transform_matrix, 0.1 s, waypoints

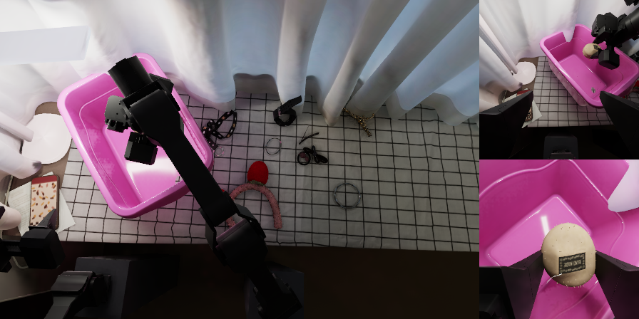R 388 107 188, 25 39 -89, 97 -16 20, 50. L 153 231 339, 73 1 -68, 1 -100 0, 86. Camera 121 -125 859, 28 1 -96, 6 -100 0
right matrix: 0.060 0.966 0.251 0.388 0.907 -0.158 0.390 0.107 0.416 0.204 -0.886 0.188; gripper: 0.050
left matrix: 0.678 0.013 0.735 0.153 0.012 -1.000 0.007 0.231 0.735 0.004 -0.678 0.339; gripper: 0.086

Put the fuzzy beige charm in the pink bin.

right matrix: -0.108 0.979 0.171 0.401 0.860 0.006 0.510 0.177 0.499 0.202 -0.843 0.120; gripper: 0.008
